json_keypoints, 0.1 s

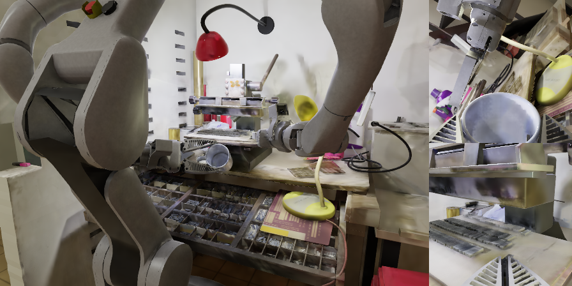R 330 -167 139, 76 63 -15, 64 -77 0, 3. L 180 -73 84, 63 -77 -9, -46 -27 -84, 83. Camera -619 -460 320, 88 43 -21, 43 -90 -1
{"right": {"points": [239.5, -243.3, 157.2, 322.9, -158.2, 138.7, 337.8, -175.9, 138.6]}, "left": {"points": [104.5, 19.2, 95.3, 156.3, -87.5, 40.6, 203.7, -59.4, 127.6]}}

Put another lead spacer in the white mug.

{"right": {"points": [243.0, -244.4, 161.6, 328.5, -161.2, 145.1, 341.2, -176.7, 145.1]}, "left": {"points": [104.6, 19.4, 95.4, 165.7, -81.8, 57.8, 194.6, -64.7, 110.6]}}
